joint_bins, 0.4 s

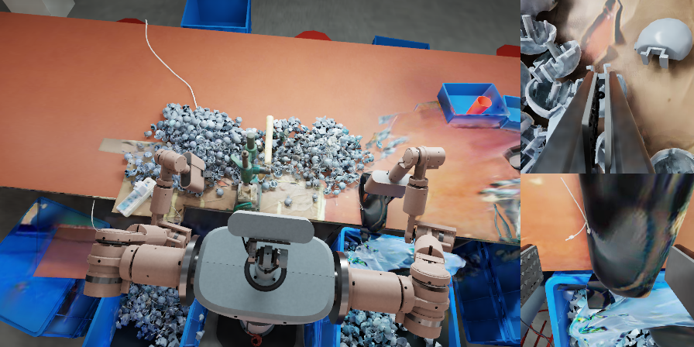R joints -54 65 90 -102 30 138 9, 424 -426 123, -1 -1 -100, -3 -100 1, 82. L joints -107 -95 100 -109 -19 109 63, 469 276 35, 21 -39 -90, -97 -16 -16, 3. Camera -146 12 1259, 49 3 -87, 11 -99 2

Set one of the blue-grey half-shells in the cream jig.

128 128 128 128 128 128 128 255 128 126 127 122 125 132 126 0
